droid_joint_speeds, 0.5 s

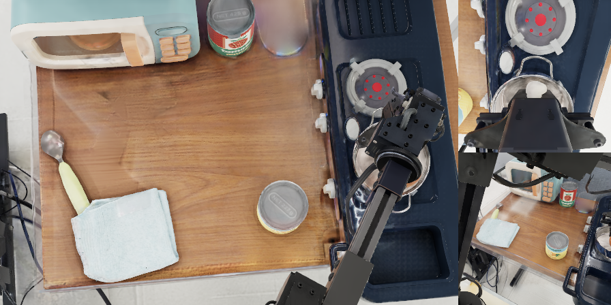R joints -32 30 -9 0 67 -39, 341 -215 84, 2 -1 -100, 11 -99 1, 18. Camera 151 2 992, 20 -1 -98, -6 -100 0

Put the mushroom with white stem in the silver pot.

[0.01, 0.01, 0.05, -0.01, -0.08, 0.01, 0.37]
